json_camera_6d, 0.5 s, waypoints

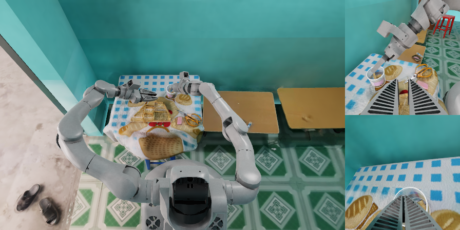R -7 -199 1475, -42 -13 90, 91 2 42, 0. L -107 -113 1280, 78 5 62, 33 81 -48, 21. Camera 1502, -2 -51 -86
{"right": {"position": [-0.007, -0.199, 1.475], "rotation": [0.077, -0.991, -0.113, 0.906, 0.022, 0.423], "gripper": 0.000}, "left": {"position": [-0.107, -0.113, 1.280], "rotation": [0.530, -0.579, -0.619, 0.326, 0.813, -0.482], "gripper": 0.021}}

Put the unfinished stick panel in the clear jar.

{"right": {"position": [-0.008, -0.192, 1.485], "rotation": [0.075, -0.991, -0.111, 0.906, 0.022, 0.424], "gripper": 0.000}, "left": {"position": [-0.107, -0.113, 1.280], "rotation": [0.530, -0.579, -0.619, 0.324, 0.813, -0.483], "gripper": 0.022}}
